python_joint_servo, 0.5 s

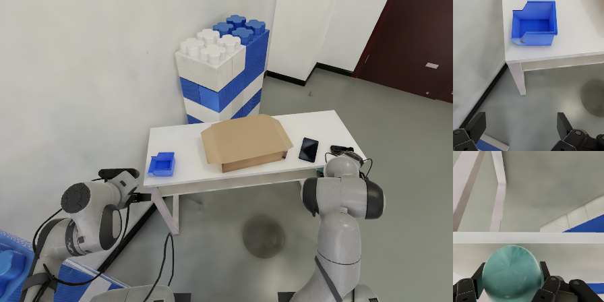R joints 6 38 -31 -113 117 143 52, 663 -549 624, 74 9 -67, -13 99 -1, 66. L joints 5 -63 7 -162 2 126 8, 348 366 934, 46 0 -89, 1 -100 0, 88. Camera -54 8 1706, 63 1 -78, -1 -100 -1
right.servo_j([0.096, 0.658, -0.543, -1.979, 2.046, 2.504, 0.913])
right.gripper.move(0.066)
left.servo_j([0.093, -1.100, 0.115, -2.823, 0.033, 2.196, 0.136])
left.gripper.move(0.088)

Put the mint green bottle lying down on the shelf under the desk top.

right.servo_j([0.079, 0.677, -0.520, -1.945, 2.035, 2.525, 0.952])
right.gripper.move(0.025)
